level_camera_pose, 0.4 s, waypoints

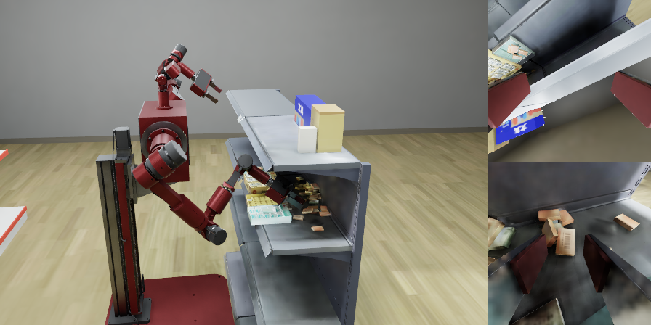R 235 780 1636, 82 52 -24, -28 0 -96, 39. L -143 447 2266, 76 64 12, 17 -37 92, 92. Camera 818, 0 34 94, 100 0 0
R559695659582552476472500404039 L464612816576564512517463592092

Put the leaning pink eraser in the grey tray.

R562700658582552477473500404039 L464611817576564512517463592092
